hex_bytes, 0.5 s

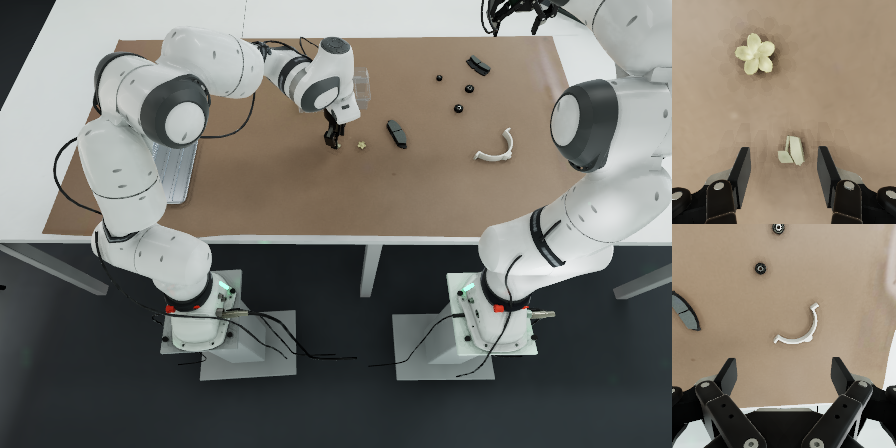R 418 650 819, 6 100 -6, 100 -6 -4, 87. L -13 963 754, 0 100 0, -38 0 -92, 54. Camera 987, -2 90 43, 100 2 0

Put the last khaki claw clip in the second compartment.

80080080080080080000080180286A80080080061C
